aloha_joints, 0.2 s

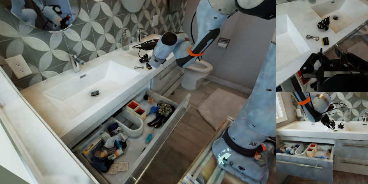R joints 4 11 -19 -129 -82 172 -88, 621 -120 55, 55 -34 -76, -44 -90 8, 55. Camera 59 527 524, 57 -51 -64, -67 -75 0
[0.077, 0.201, -0.333, -2.260, -1.430, 3.006, -1.541, 0.65]

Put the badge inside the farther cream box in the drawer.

[0.076, 0.227, -0.331, -2.232, -1.434, 3.031, -1.542, 0.65]
